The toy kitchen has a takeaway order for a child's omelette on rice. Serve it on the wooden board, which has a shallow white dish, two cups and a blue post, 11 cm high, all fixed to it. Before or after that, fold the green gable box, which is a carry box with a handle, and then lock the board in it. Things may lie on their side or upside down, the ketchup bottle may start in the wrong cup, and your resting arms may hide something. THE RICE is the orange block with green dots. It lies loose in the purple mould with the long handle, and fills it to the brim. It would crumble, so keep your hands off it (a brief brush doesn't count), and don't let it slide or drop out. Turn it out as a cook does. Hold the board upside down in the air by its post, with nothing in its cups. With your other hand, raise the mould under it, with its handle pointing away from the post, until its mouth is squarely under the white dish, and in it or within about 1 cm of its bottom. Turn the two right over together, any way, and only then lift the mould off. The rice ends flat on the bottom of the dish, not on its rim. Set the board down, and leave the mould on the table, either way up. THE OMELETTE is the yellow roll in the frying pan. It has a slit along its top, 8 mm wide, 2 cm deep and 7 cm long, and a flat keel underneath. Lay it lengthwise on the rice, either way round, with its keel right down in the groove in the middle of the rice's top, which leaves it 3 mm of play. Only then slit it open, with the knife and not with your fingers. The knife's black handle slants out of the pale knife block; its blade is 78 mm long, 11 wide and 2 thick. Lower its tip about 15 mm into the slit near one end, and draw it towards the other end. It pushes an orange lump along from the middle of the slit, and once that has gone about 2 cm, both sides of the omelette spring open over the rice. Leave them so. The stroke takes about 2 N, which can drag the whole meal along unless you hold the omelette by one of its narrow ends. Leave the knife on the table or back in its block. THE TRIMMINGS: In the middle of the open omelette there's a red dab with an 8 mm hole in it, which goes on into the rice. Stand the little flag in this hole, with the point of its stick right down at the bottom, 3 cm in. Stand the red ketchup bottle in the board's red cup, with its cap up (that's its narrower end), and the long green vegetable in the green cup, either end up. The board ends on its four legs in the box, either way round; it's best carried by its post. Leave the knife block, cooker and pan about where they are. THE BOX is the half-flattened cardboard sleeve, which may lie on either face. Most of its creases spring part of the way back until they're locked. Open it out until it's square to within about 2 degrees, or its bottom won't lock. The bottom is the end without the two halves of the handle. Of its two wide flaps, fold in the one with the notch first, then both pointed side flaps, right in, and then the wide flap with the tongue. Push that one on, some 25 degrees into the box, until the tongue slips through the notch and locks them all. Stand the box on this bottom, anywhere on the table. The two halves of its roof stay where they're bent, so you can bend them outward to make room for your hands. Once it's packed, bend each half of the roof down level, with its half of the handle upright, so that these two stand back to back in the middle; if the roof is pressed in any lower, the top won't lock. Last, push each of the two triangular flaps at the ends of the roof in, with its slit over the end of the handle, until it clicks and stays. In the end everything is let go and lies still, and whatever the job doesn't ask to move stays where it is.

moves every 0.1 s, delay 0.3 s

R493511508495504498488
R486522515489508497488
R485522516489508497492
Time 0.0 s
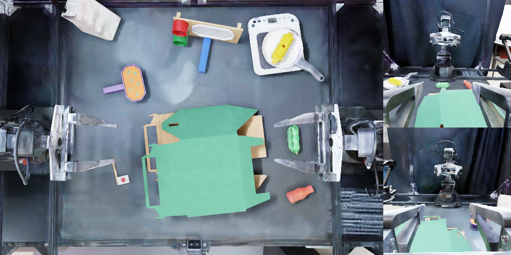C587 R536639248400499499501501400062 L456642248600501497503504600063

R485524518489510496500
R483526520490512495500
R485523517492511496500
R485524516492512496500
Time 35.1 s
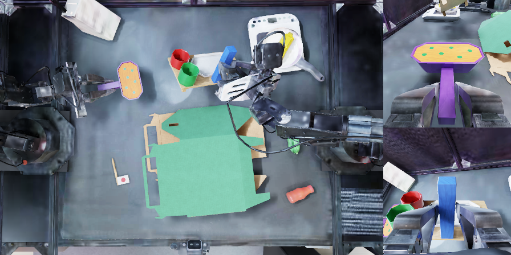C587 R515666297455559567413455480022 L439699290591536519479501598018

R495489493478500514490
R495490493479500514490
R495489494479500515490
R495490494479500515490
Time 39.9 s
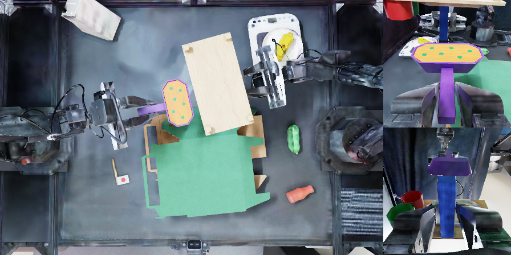C587 R519662280406475477477498597022 L475665269591536520478500598018

R500505500
R500505500
R500505501
R499504500
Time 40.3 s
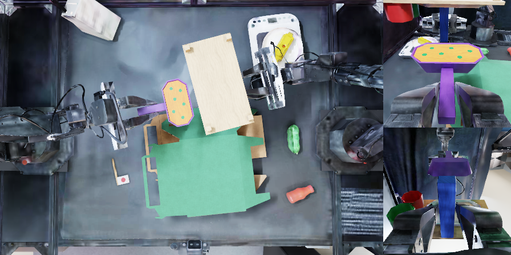C587 R519662280406474478477499597022 L475665269591536520478500598018

R500503500
hold
hold
hold
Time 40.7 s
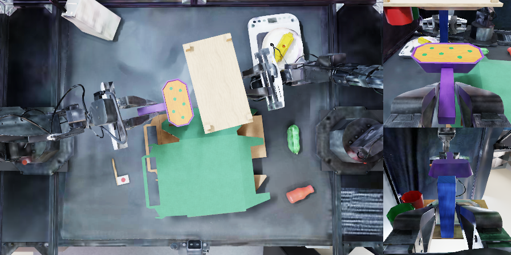C587 R518663280406474480478501598022 L475665269591536520478500598018

hold
L512497502
L524494504
L531491505500499499490
L532490504500499498490
L532487504500498497490
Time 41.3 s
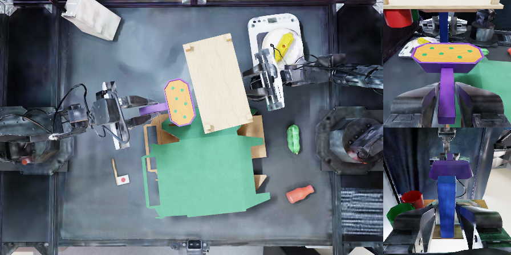C587 R518663280406474480479502598022 L478664269591536520478500598018

L529486503500499497490
L520489502
L518485502
L519479502500499499490
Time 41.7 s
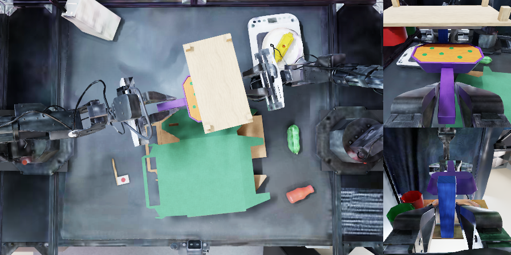C587 R518663280406474480479502598022 L489661271591535522477500597018

L513479501
L506482499
L501488498
L499489499
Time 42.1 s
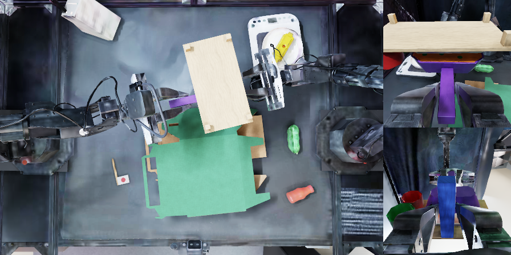C587 R518663280406474480479502598022 L495656273591533523476499597018

L499490498
L498490498
L499490498
L499491498
